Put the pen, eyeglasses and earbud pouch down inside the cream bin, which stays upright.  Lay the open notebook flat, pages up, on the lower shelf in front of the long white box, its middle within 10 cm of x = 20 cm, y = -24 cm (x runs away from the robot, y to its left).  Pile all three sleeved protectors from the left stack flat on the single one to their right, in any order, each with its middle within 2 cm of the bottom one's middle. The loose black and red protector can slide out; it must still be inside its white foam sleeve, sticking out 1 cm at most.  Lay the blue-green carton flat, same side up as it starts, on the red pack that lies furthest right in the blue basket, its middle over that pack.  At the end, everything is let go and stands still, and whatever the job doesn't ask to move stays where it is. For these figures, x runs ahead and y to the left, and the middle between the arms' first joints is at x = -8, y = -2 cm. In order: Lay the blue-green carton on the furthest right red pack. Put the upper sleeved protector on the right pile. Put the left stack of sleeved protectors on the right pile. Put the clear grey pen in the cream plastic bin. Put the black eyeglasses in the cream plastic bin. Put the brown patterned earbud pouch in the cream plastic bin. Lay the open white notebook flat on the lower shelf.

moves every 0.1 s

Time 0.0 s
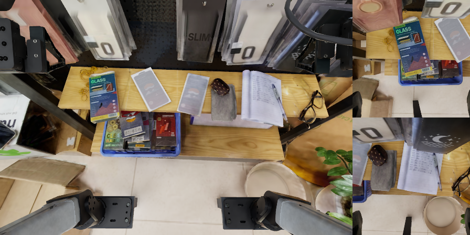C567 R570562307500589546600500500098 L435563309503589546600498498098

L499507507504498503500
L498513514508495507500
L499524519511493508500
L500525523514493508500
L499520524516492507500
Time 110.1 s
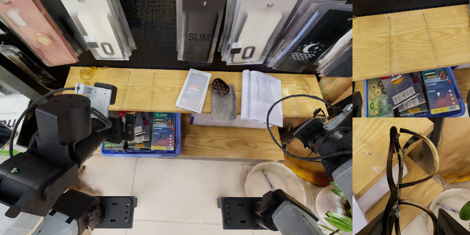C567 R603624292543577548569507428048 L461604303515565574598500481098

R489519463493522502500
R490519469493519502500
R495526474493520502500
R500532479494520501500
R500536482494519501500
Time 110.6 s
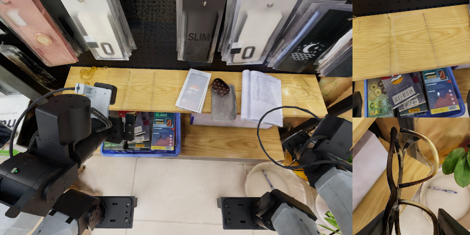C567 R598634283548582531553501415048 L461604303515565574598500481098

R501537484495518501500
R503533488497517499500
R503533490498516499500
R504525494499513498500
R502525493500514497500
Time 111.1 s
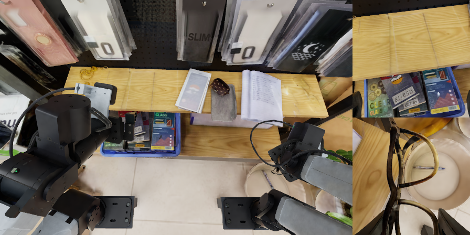C567 R595650275547587513539493408048 L461604303515565574598500481098

R501527492501515496500
R497533487499516497500
R497533483501520494500
R497531484504523491500
R501521490506520490500
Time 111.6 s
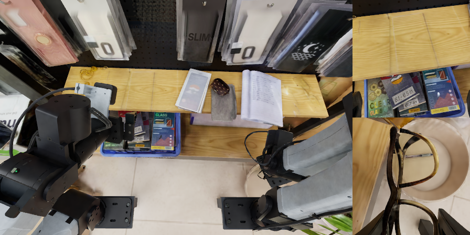C567 R590664268549587499523486404048 L461604303515565574598500481098

R506521495509523488500
R511523500512525487500
R514532493511527487500
R518535491512529487500
R518524494511523489500
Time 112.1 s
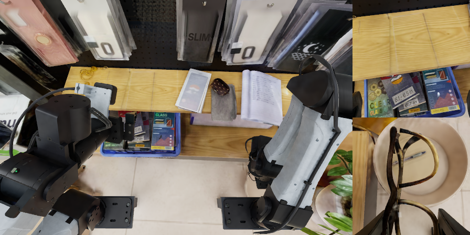C567 R591677264556582490495492400048 L461604303515565574598500481098

R520525495511521490500
R522528491510520490500
R521533486507519492500
R522534485505517493500
R524534489505516493500
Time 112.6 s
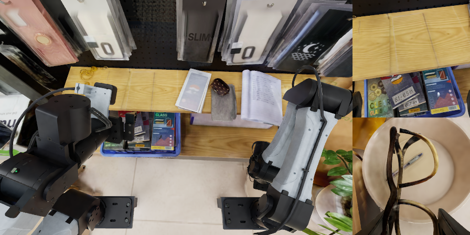C567 R598689261558580485471504404048 L461604303515565574598500481098

R525538488504515493500
R517526487501509495500
R515527486501508496500
R515530486501508497500
R518540486503511498500
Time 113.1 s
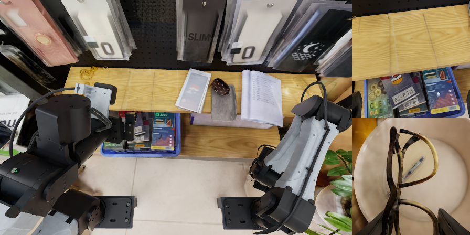C567 R606702258560578482455514412048 L461604303515565574598500481098

R511531485501508499500
R508532488501506501500
R507537490502505502500
R506538491503505503500
R503538487502506504500
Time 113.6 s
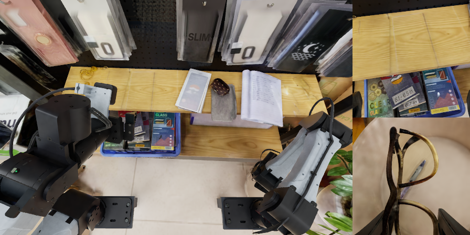C567 R613713257560577480445522419048 L461604303515565574598500481098

R501538487502505504500
R500540488501504504500
R498540484500504505500
R494539482498504506500
R492539480497504508500
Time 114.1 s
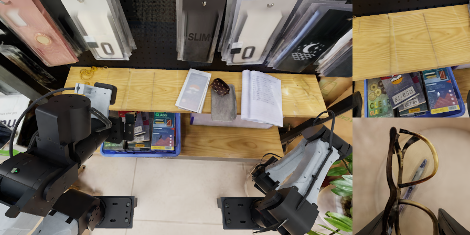C567 R618725256560577480439528426048 L461604303515565574598500481098

R488541479496504509500
R485542478495504510500
R483541479495503509500
R483538480496502508500
R482531481497502508500
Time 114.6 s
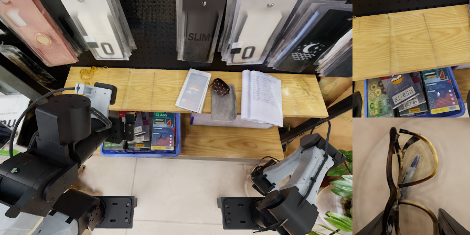C567 R620737254558579478435528429048 L461604303515565574598500481098

R482526482497501507500
R482522484496500507500
R483521485496500507500
R488515490498500505500
R492510493499500503500
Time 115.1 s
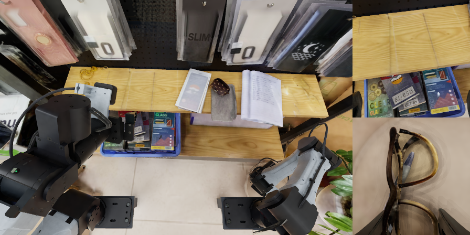C567 R620740254557579478435528430048 L461604303515565574598500481098

R495507495500500502500
R497505496500500501500
R499504498501500500500
R501503500502500499500
R503502501
R504502502502500498500
R505501503503500498500
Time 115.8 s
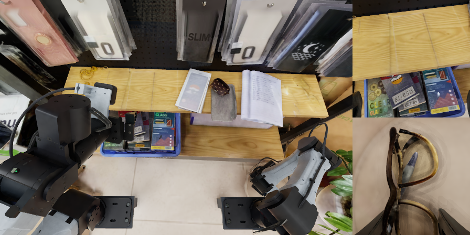C567 R621740255558578479435530430048 L461604303515565574598500481098

R505501503503500498500
R503502502
R502503501
R501503500
R501503500
R501503500
R501503500
R501503500
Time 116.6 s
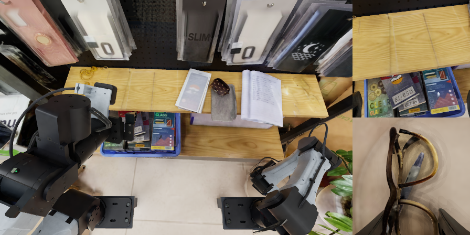C567 R622740256560578480436532430048 L461604303515565574598500481098

R500503499
R499503498
R497503497
R497503496
R496503496
R496503496
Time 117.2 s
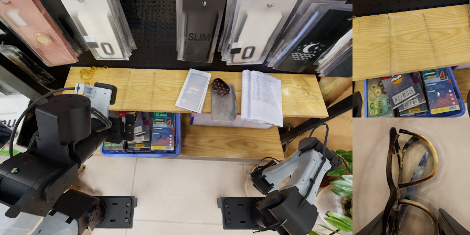C567 R623740256560578481436533431048 L461604303515565574598500481098

R496503496499500501525
R496503496499500501525
R496503496499500501515
R496503496
R495503496
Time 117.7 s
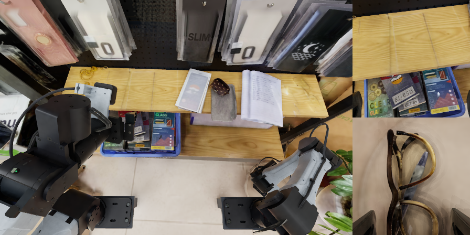C567 R623740257560577481436534431072 L461604303515565574598500481098

R495502496
R492480502498498499500
R489458508497496496500
R485441513494489497500
R493434523492483496500
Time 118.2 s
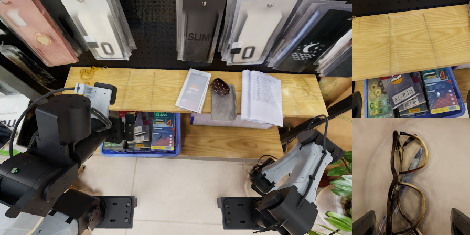C567 R617729258560579483441529425072 L461604303515565574598500481098

R498436527493479497500
R495440526492477499500
R491447524492474501500
R487453525493472503500
R487456526493471504500
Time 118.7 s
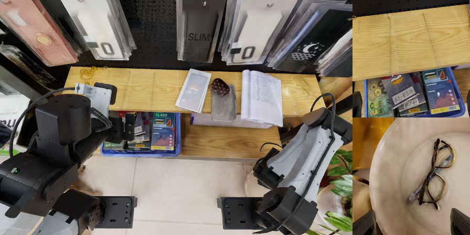C567 R614708267562578495464523409072 L461604303515565574598500481098

R487456526493470504500
R487458524492469504500
R486461521491469505500
R482467515489469507500
R479471511488469509500
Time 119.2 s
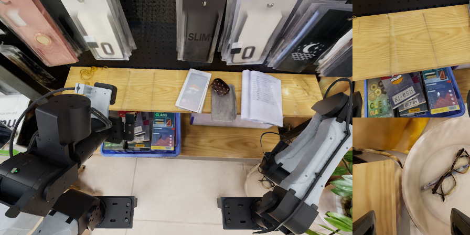C567 R612692276558581510495515401072 L461604303515565574598500481098

R477475508488469510500
R476476506488468511500
R476478507490468512500
R475479508491467512500
R474481507492468513505
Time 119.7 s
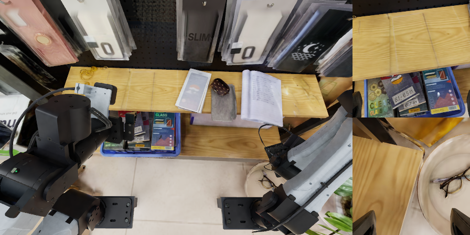C567 R608680283546586523529510405073 L461604303515565574598500481098

R472483505492467513505
R470483503492467513500
R468483501493467512500
R467480498494468511500
R467476496496468509500
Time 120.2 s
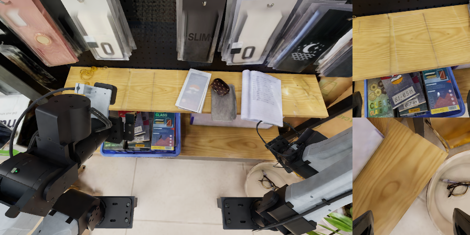C567 R603669288531589534560510420076 L461604303515565574598500481098

R468471494499468507500
R468467495502468505500
R467464495505469503500
R466462495507469503500
R465462496509470503500
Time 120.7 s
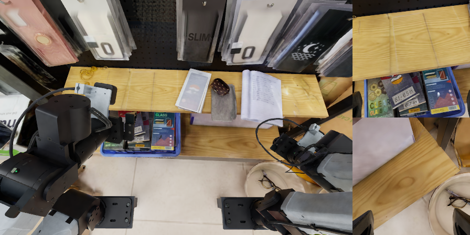C567 R599651289522584550582512444076 L461604303515565574598500481098

R464462497510470503500
R462462501512470502500
R462460505513471502500
R459461509514471502500
R458459513515470502500
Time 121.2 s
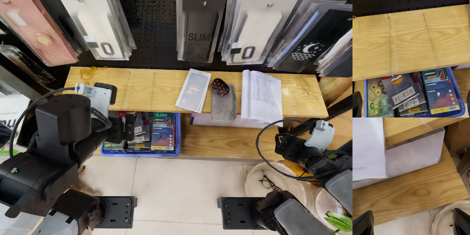C567 R591634291509573567595513473076 L461604303515565574598500481098

R456458518516470502500
R454458521516470501500
R454458528518472499500
R455456534520473498500
R457464536518476499500
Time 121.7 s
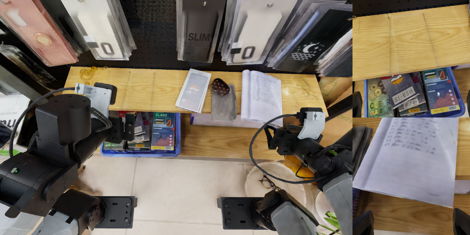C567 R577623299487561578599512506076 L461604303515565574598500481098

R460470537516479499500
R464474536514482499500
R466478538513485499500
R469479540513487498500
R471479542513489496500
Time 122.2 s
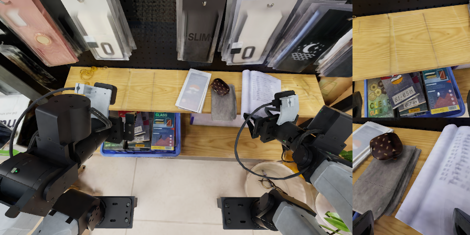C567 R561620309468554578594510532076 L461604303515565574598500481098

R474479543514491495500
R477479541514493496500
R480481537513494497500
R484481533512496498500
R487481529511496498500
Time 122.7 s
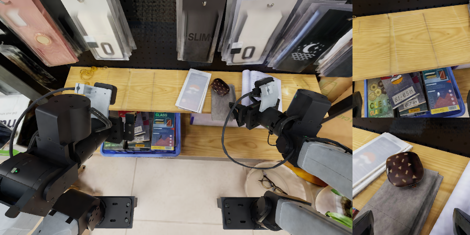C567 R551620320461550577590504543076 L461604303515565574598500481098

R490482524510497499500
R491486520508497499500
R490489516507497500500
R489491514506497500500
R490490513506497500500
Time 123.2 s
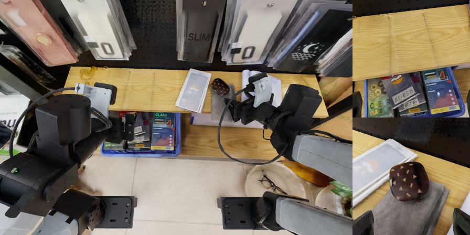C567 R548620323458547577588502547076 L461604303515565574598500481098

R490490513506497501500
R490491514505497501500
R491490513505497501500
R493489512505498500500
R495488510505499500500
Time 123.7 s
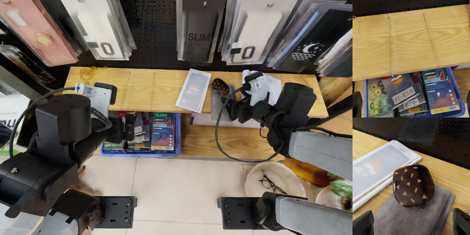C567 R546620324456547577587502549076 L461604303515565574598500481098

R496489509505499500500
R496489509505499501500
R497489509505499501500
R497490508504499501500
R496490507504499501500
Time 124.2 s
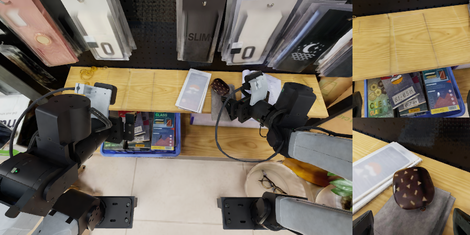C567 R546620325456546577587502549076 L461604303515565574598500481098

R496491507504499501500
R496491507504499501500
R496491507503499501500
R496492507503499501500
R496492507503499501500
R496492507503499501500
R496491507503499500500
R496491507503499500500
R497492506503499500500
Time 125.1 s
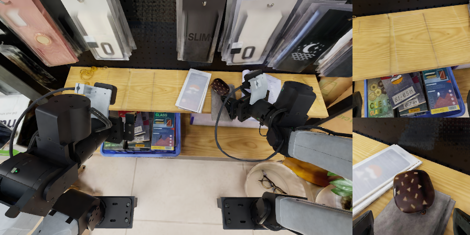C567 R546619325456545577587501549076 L461604303515565574598500481098

R498494505
R498494505
R498494505
R498494505
R498494505
R498494505
R498494504
R499496503
R500498501
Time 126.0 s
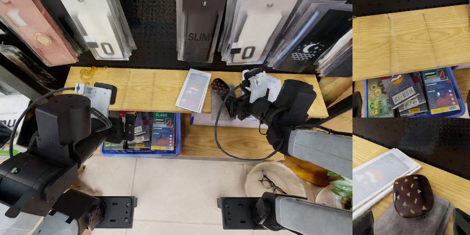C567 R545618326455544578587500550076 L461604303515565574598500481098

hold
hold
R498504508501500501500
R496508514502501501500
R495513518502502500500
R497512519504503499500
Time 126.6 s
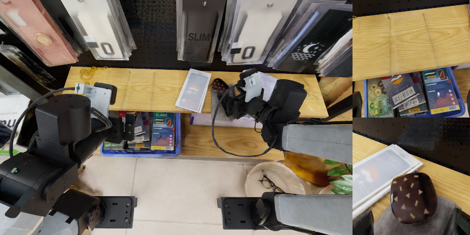C567 R544623329455545577587502550076 L461604303515565574598500481098

R499508519505503499500
R499507517505502499500
R498503515505502500500
R497502513504501500500
R497501511503501500500
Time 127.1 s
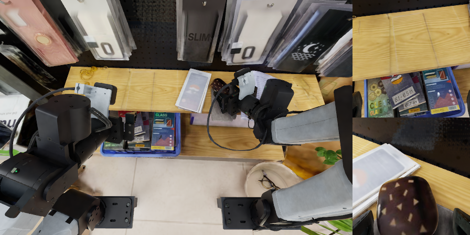C567 R542627335456543579587500549076 L461604303515565574598500481098

R497502510
R498502507
R498503501500500500500
R499502496499499500500
R499503492498498500500
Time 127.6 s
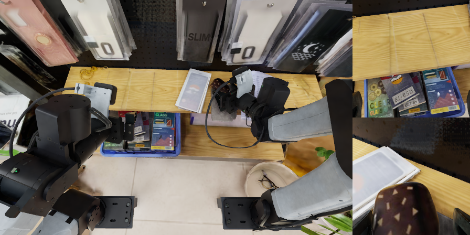C567 R541628337456542579587500549076 L461604303515565574598500481098

R499503492
R498503493
R498503492
R499503493
R499503493
R498503493
R499503493
R499503492
R499503493
R498503493
R498503493
R499503493
R499503493
R499503493
R498503493498498500495
R498503493498498500495
R498503493498498500490
R499503493498498500490
R499503493498498500490
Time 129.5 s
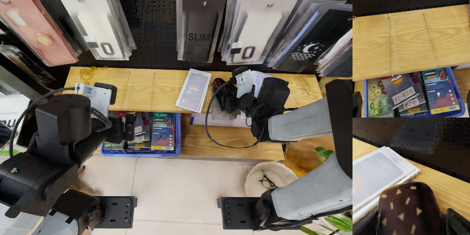C567 R541628337456542579587500549062 L461604303515565574598500481098

R499503493498498500490
R498503493498498500490
R498503493498498500490
R498503493498498500495
R498503493498498500495
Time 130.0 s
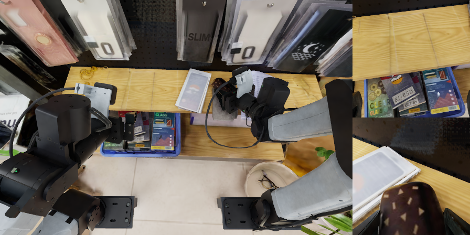C567 R541628336456542579587500549059 L461604303515565574598500481098

R497497488497497500495
R496491483496496500505
R496484482496496500500
R497480484498497500500
R499485486
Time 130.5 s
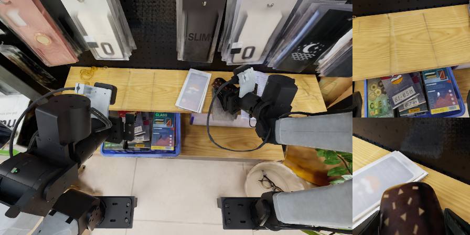C567 R540621333453543577586501552059 L461604303515565574598500481098

R500491486
R500497487
R501498488
R501498495500501500500
R502497501502502500500
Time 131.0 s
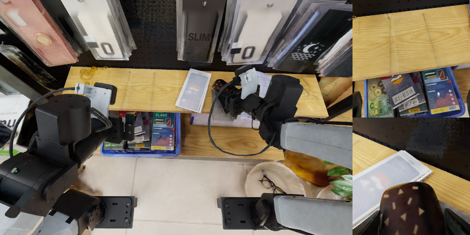C567 R540619329452545575585502552059 L461604303515565574598500481098

R503496505503502500500
R503496505503502500500
R503496505503502500500
R503496505503502500500
R503496505503502500500
R503496505503502500500
R503496505503502500500
R503496505503502500500
R503497504502502500500
R503499503
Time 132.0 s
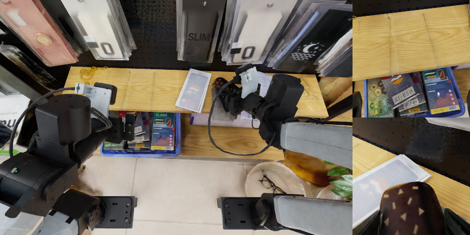C567 R540618330453543577585501552059 L461604303515565574598500481098

R502501502
R502501502
R503501502
R503501502
R502501502
R502501502
R503501502
R503501502
R503501502
R508503488496507499500
R513505474491513499500
R514505467489514499500
R519502464487517499500
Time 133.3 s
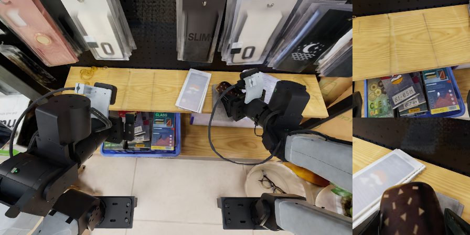C567 R543616324460546580590501544059 L461604303515565574598500481098

R524505462484520500500
R521511465484518500500
R525511464483520501500
R529511463481523501500
R524510469484519501500
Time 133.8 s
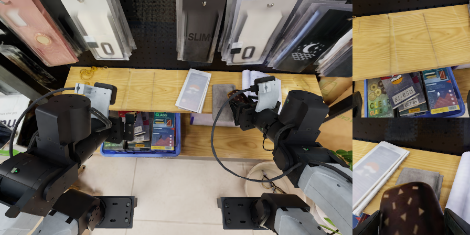C567 R549612314476553582597506525059 L461604303515565574598500481098

R527508467484522501500
R530507465482524501500
R534502461482527501500
R536497462483528501500
R536499462483528501500
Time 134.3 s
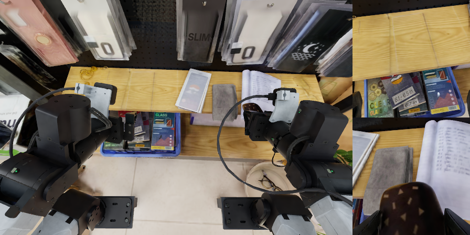C567 R559612303496564576599510497059 L461604303515565574598500481098

R535503460483528501500
R535506459483528500500
R535505459483528500500
R536510461482527499500
R535514461481526498500
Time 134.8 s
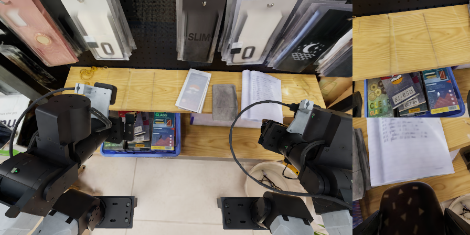C567 R571615291517577561593508464059 L461604303515565574598500481098

R532522464481523497500
R529527466481521496500
R525527471483518496500
R525534474485518494500
R526540476486519492500
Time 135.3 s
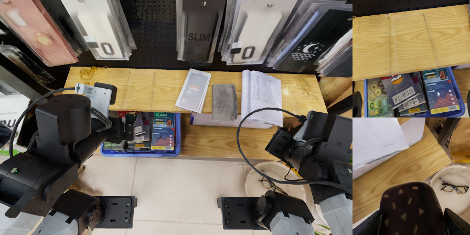C567 R580625283530586541583498444059 L461604303515565574598500481098

R524533482490516492500
R521531484492516491500
R518530485493517490500
R514533483492516491500
R511536479492518491500
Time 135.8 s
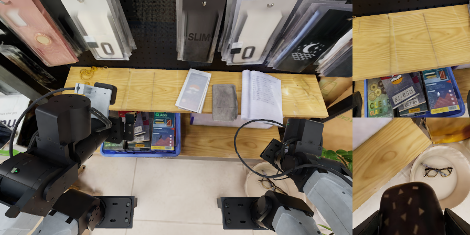C567 R584641276539590521571485432059 L461604303515565574598500481098

R511535479494521490500
R511527482496519490500
R512525483498521489500
R511527480499523489500
R510521482499519490500
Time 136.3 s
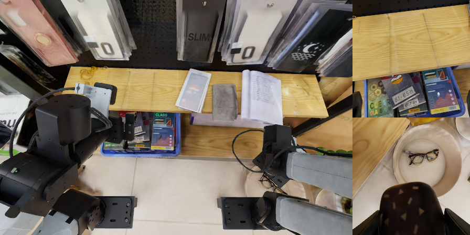C567 R585656269546589502554474420059 L461604303515565574598500481098

R511523485501521489500
R513524493504523488500
R513532487501525489500
R515532486502526489500
R515521494505521489500
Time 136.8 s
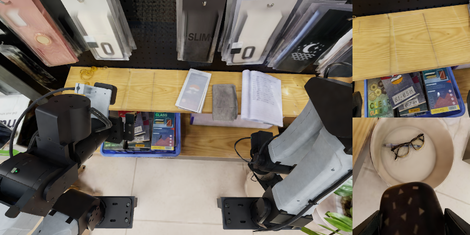C567 R586670263549586487530470410059 L461604303515565574598500481098

R516522489503521489500
R517525483500521489500
R515523479497518491500
R515524475496518491500
R516525474496518491500
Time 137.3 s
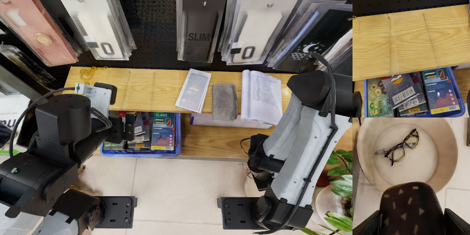C567 R590682262549585480505474404059 L461604303515565574598500481098

R515524471493517492500
R516525468492517493500
R517525469492517493500
R516527467491516493500
R515527465489515494500
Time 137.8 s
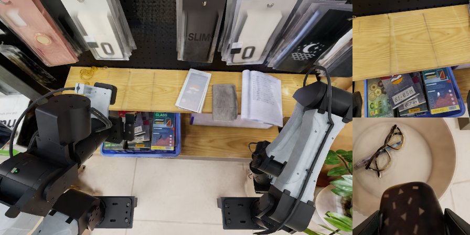C567 R596697255546583468480475405059 L461604303515565574598500481098

R514528465488513495500
R515529464488513496500
R508517467487508498500
R505517466485507500500
R504521465484507501500
